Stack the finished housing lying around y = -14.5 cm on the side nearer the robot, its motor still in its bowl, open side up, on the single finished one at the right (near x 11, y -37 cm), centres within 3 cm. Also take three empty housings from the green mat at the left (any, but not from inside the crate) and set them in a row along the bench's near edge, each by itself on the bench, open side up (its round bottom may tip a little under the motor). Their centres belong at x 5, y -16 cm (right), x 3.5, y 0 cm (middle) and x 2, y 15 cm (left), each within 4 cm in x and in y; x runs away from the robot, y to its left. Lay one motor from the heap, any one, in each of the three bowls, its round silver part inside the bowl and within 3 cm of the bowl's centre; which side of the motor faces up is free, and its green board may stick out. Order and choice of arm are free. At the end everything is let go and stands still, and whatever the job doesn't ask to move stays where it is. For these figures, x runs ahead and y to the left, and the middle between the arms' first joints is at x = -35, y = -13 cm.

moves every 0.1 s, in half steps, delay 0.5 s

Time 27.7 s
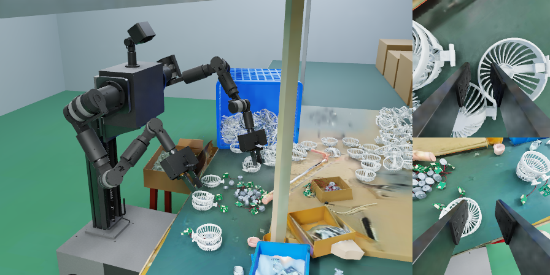C520 R493688609555576465447499415037e412672601 L568709719521594473423499436025e517590773

L500500500500500500494
L500500500500500500495
L500500500500500500495
L500500500500500500495
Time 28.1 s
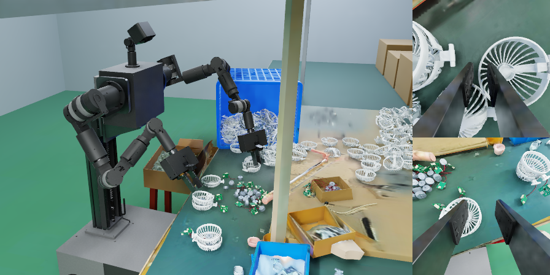C520 R493688609555576465447499415037e412672601 L568710719521594473423499436016e517590773

hold
hold
hold
L500488500500500500506
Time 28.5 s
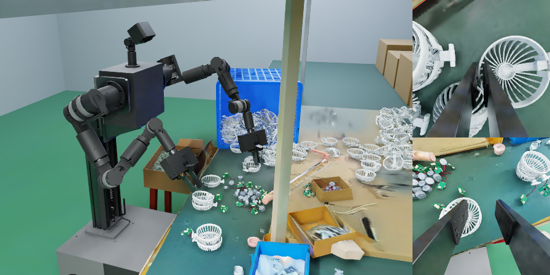C520 R493688609555576465447499415037e412672601 L568710719521594473423499436005e517590773

L500476500
L502470499
L502470499
L500470500
L500472500
L502472499
